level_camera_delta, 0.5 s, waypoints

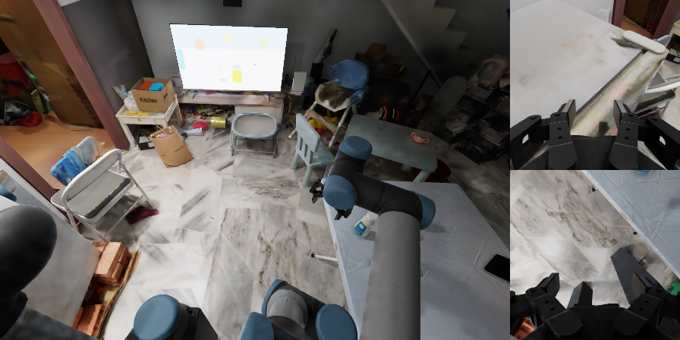R 267 649 435, -1 100 1, 69 2 -72, 85. L -988 620 390, -55 66 51, 68 0 74, 45. Camera 1678, 2 72 69, 100 -3 0

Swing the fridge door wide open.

R500500500 L500516500499501499455
